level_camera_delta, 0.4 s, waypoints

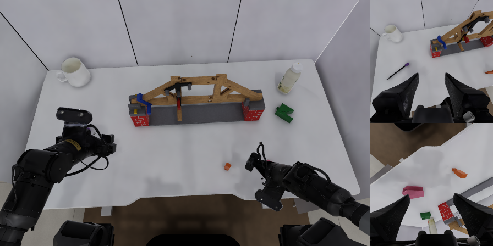R 236 738 196, -6 93 36, -88 -23 43, 99. L -241 585 249, 11 79 60, 99 -1 -17, 59. Camera 834, -2 90 44, 100 2 0

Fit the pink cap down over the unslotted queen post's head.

R547519496495506475501 L500500500500500500501
